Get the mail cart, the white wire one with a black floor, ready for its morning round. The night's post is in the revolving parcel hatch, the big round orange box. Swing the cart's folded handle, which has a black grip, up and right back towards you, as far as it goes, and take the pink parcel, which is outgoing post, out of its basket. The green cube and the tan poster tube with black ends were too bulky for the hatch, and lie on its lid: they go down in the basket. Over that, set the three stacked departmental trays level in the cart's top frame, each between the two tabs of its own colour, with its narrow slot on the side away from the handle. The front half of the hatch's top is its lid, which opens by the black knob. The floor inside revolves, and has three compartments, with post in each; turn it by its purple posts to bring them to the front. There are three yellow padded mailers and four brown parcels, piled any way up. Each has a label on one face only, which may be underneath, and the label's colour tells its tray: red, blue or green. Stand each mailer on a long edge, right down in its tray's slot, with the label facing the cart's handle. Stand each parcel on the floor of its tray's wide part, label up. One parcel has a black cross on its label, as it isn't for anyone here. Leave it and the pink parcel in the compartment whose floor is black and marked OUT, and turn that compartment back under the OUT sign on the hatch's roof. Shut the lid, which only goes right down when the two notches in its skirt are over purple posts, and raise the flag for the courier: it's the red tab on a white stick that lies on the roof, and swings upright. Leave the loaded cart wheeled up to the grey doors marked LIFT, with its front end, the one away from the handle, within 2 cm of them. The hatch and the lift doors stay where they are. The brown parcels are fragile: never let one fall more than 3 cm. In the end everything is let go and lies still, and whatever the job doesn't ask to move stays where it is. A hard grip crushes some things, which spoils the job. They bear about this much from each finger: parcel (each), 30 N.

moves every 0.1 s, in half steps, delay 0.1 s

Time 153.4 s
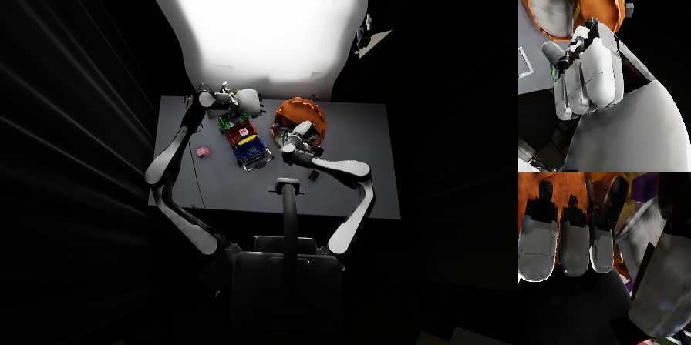C572 R570780379538592492480500402032 L494733387512592463595499530047

R500502500498500499470
R500500500500500500470
R499500502500500500482
R498500504500498500487
R498500504500498500487
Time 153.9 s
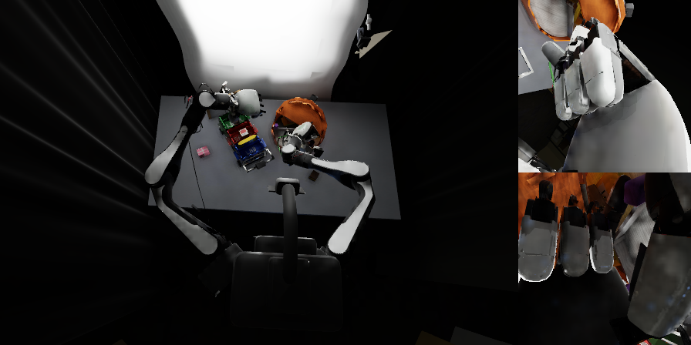C572 R570781379539592491479499402017 L494733387512592463595499530047

R498500504500498500487
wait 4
R476500490502484501490
R457500479502468501490
R434500476499450502490
R424500480498442504490
R421500492498442504490
R422500499498446504490
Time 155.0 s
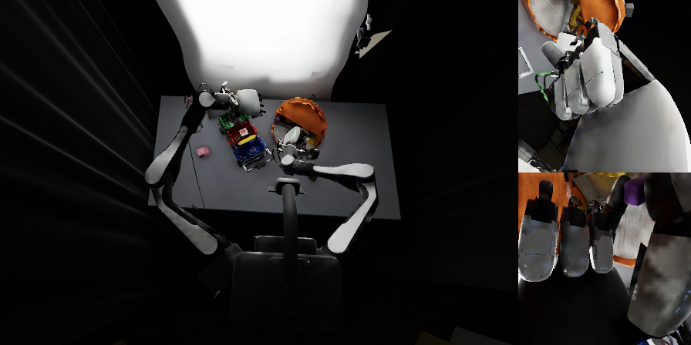C572 R559781376540591505512500401016 L494733387512592463595499530047

R430500511499462502490
R439502515497478501490
R441500525497490501490
R438500532
R443500541
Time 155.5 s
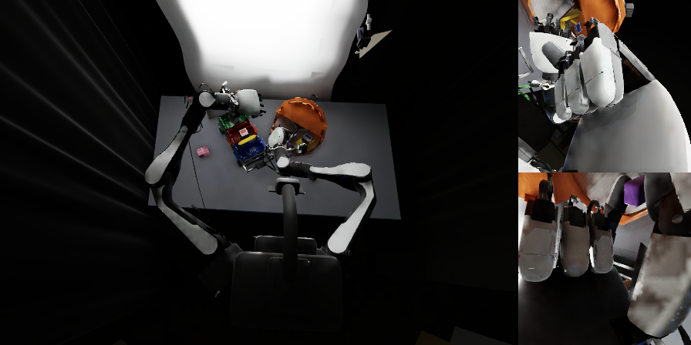C572 R542781380536592515539500408016 L494733387512592463595499530048

R446500549
R455500555
R461500560
R472500564
R479500565
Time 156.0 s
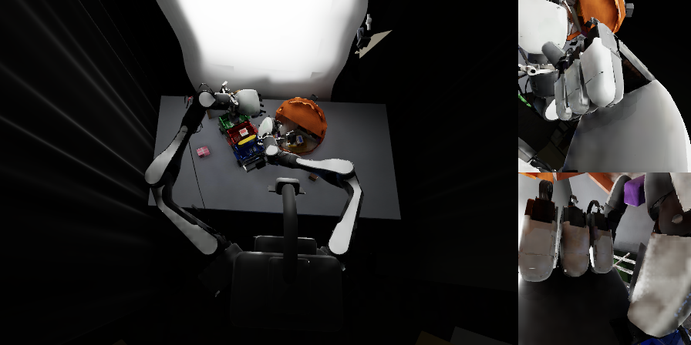C572 R531781393536592515540500408016 L494733387512592463595499530048

R488500558
R495500548
R500500526
R499500508
hold
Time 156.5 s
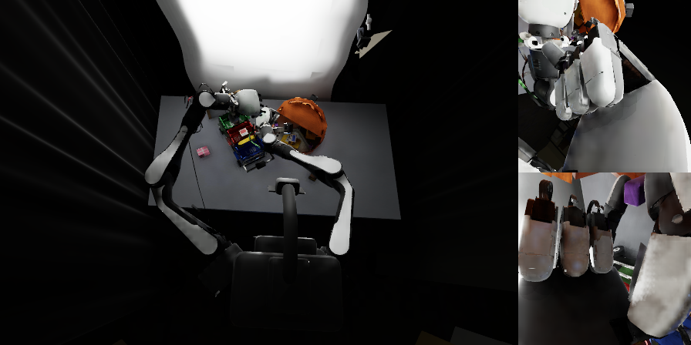C572 R529781405536592515539500408016 L494733387512592463595499530048

R500502496
R500502496
R500500496
hold
hold
hold
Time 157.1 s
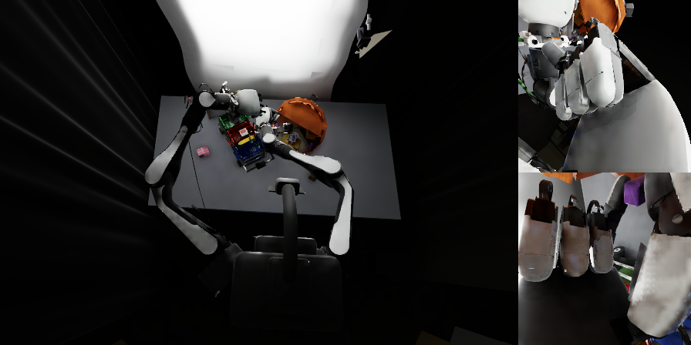C572 R529781405536592515538500408016 L494733387512592463595499530048

hold
R500500500500500500532
R500500500500500500532
R500500500500500500524
R502500501500500500516
R503502499500500500510
